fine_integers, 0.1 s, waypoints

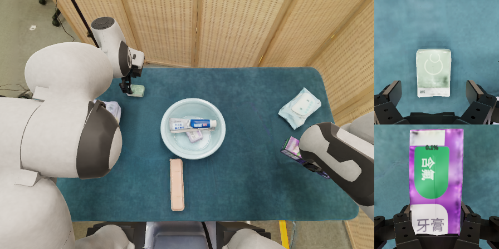R 311 -449 150, 0 0 -100, -86 51 0, 50. L 642 229 69, 0 -1 -100, -100 8 0, 78. Camera 151 -29 839, 37 1 -93, 3 -100 0
31069,-44892,15028,15535,-27263,6,5023,64221,22898,6907,21289,-23026,112,7813

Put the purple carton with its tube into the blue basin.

32494,-38983,15116,16805,-26532,-1,5000,64216,22894,6973,21265,-23046,89,7830
